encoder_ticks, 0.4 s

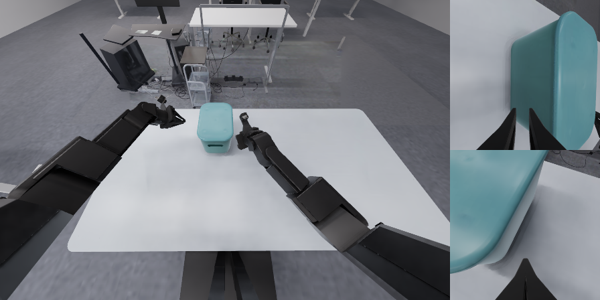R joints -16 13 39 -94 -17 -14 52, 577 -50 145, 67 28 -69, 41 -91 3, 0. L joints 34 -36 -37 71 88 10 -53, 650 233 165, 40 -59 -70, 0 -76 65, 13. Torso joints 14. Base. Camera 218 25 630, 50 0 -87, 0 -100 0
1863,2199,2488,983,1856,1884,2640,0,2434,1639,1631,2860,3053,2158,1442,13,14,0,0,2048

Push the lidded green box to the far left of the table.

1789,2130,2349,1140,1613,1895,2672,0,2440,1681,1609,2808,3018,2139,1482,6,14,0,0,2048
